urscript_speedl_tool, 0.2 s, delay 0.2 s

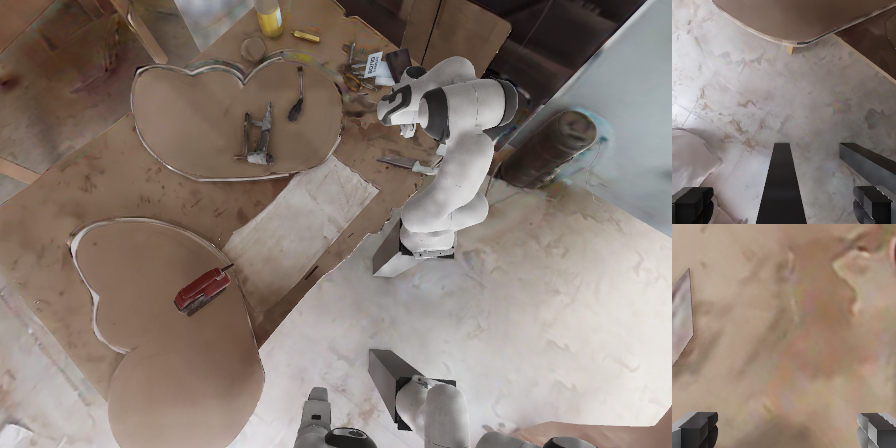R 260 1212 744, -2 100 -5, -24 4 97, 77. L -47 984 -297, 1 100 1, 7 -1 100, 78. Camera 1289, 0 97 25, 100 0 0

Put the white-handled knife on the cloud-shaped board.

speedl(in_tool([-0.136, -0.240, 0.021, -0.05, -0.02, 0.62]), a=5) # right
rq_move(0) # right
speedl(in_tool([0.000, 0.000, 0.000, 0.00, 0.00, 0.00]), a=5) # left
rq_move(0) # left
